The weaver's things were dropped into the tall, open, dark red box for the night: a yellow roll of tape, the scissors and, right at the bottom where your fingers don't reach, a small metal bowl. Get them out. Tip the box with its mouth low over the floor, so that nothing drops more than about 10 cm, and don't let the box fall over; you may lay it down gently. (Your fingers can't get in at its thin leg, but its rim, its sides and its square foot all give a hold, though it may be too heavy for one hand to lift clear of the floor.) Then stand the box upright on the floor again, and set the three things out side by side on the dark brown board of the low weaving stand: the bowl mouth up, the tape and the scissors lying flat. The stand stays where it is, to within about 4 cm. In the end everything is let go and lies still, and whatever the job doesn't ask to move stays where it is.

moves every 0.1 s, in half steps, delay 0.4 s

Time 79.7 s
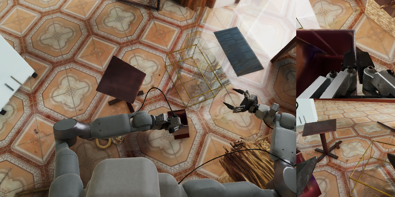C566 R611762370424525560561499579102e630712251 L561794333579561509511500401003e413737306

L524504506e534470521
L520504506e528464521
L520506506500500502497
L522506506
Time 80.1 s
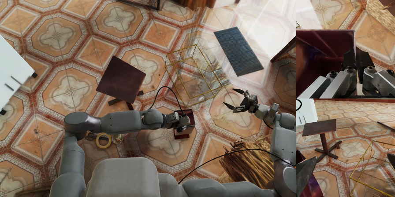C566 R611762370424525560561499579102e630712251 L571795334574567508510500401003e425731314

L516504505500500502497
L514504505e523474512
L514504505500498502497e523468514
L512504505
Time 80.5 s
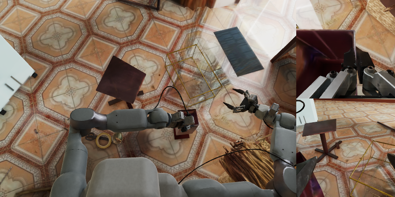C566 R611762370424525560561499579102e630712251 L575796334573568507510500401003e431727317

L514504505502500502497
L508504505
L502504504
L498504504e504488504
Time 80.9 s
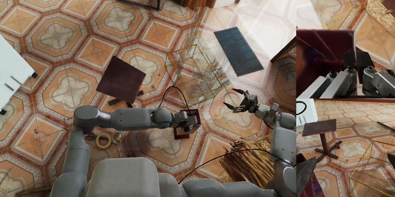C566 R611762370424525560561499579102e630712251 L577796334572569507511499401003e435724318

L498504504e504488504
L498506504
L498506504
L498504504
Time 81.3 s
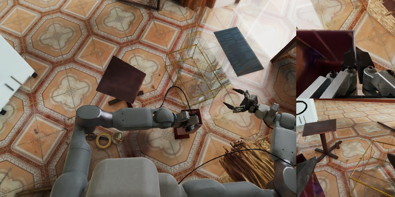C566 R611762370424525560561499579102e630712251 L579796334572569508511500401003e437723318

L498504504
L498504504
L498506504
L498504502
L498504502
L498504502
L498504502
L498504504500500502531
L498504502500500502531
L498502500500500500525
L501500494498500500508
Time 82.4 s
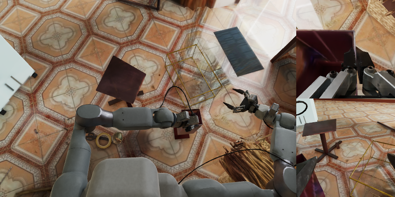C566 R611762370424525560561499579102e630712251 L579796334572569508511500401003e437722319

L501500494
L501500494
L503498494
L503498494
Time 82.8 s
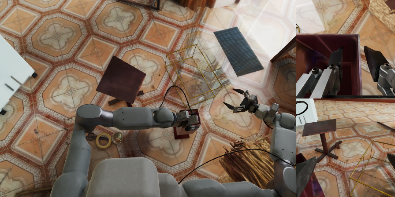C566 R611762370424525560561499579102e630712251 L578797336571569509511501401032e437722319

L483474490
L465450489
L457432490
L459430486e451438512
L451446483e447434509
L441466485
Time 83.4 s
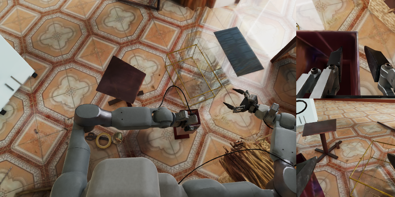C566 R611762370424525560561499579102e630712251 L574793336571570509512500401032e433719319

L431490482
L434500480
L434506480e443462489
L434506480e445456487
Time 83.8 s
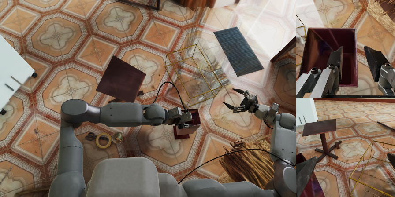C566 R611762370424525560561499579102e630712251 L566783335571570509512500401032e424711320

L431510484
L431516484
L433520482500498500500
L435522486500494500500
